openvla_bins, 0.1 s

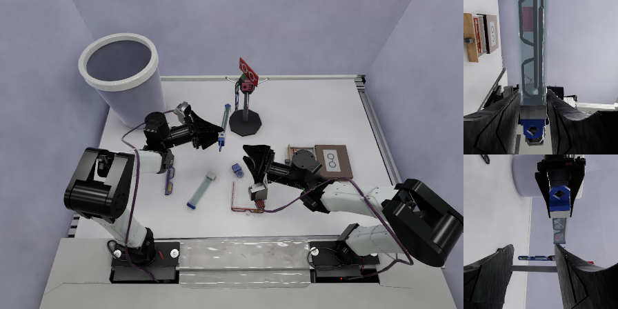R 42 1 767, -93 -24 27, -5 -66 -75, 49. L -38 -70 778, 92 -32 22, -1 -57 -82, 30. Camera 851, 0 -49 -87

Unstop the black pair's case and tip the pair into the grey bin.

126 128 127 130 127 126 147 128 128 128 128 128 128 0
